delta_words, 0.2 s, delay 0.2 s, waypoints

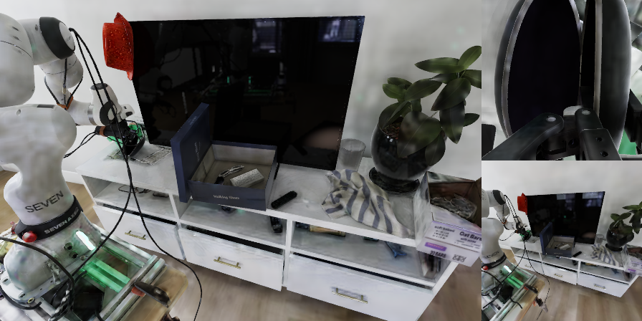R -625 635 1129, -7 96 28, -99 -10 11, 22. Camera 714, -4 57 82, 100 6 0

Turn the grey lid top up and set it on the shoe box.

R left 1 down 6 away 2 tipnear 1 open 21
